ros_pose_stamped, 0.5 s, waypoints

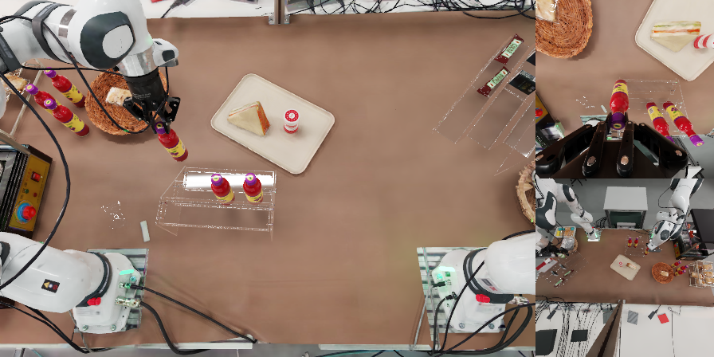R 359 -203 281, -35 0 -94, -1 -100 0, 29. Camera -34 -499 1008, 33 3 -94, 0 -100 -3
pose: {position: {x: 0.3592, y: -0.2026, z: 0.2809}, orientation: {x: -0.984, y: 0.006, z: 0.176, w: 0.001}}
gripper: {position: 0.0290}

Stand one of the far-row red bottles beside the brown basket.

pose: {position: {x: 0.4355, y: -0.1224, z: 0.2255}, orientation: {x: -0.984, y: 0.007, z: 0.176, w: 0.003}}
gripper: {position: 0.0000}
